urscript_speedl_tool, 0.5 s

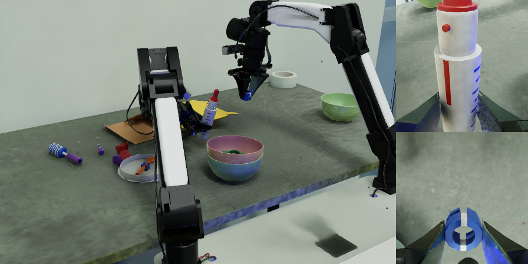R 144 431 1330, -12 99 8, 77 4 63, 33. L 25 505 1278, 85 40 35, 29 20 -93, 33. Camera 592, 0 38 92, 100 0 0

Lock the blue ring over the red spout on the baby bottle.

speedl(in_tool([0.029, -0.187, -0.088, 0.07, 0.24, -1.21]), a=5) # right
rq_move(255) # right
speedl(in_tool([0.000, 0.000, 0.000, 0.00, 0.00, 0.00]), a=5) # left
rq_move(255) # left
